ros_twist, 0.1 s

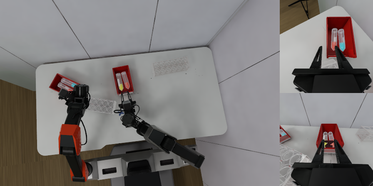R 425 29 96, 99 10 -12, 10 -99 1, 27. L 452 359 95, 41 67 -62, 85 -53 -1, 38. Camera 223 -9 1245, 17 -4 -98, -12 -99 2

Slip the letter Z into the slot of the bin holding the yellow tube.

right_twist: {linear: {x: 0.040, y: 0.005, z: 0.005}, angular: {x: -0.03, y: 0.02, z: 0.00}}
right_gripper: {position: 0.023}
left_twist: {linear: {x: 0.000, y: 0.000, z: 0.000}, angular: {x: 0.00, y: 0.00, z: 0.00}}
left_gripper: {position: 0.038}
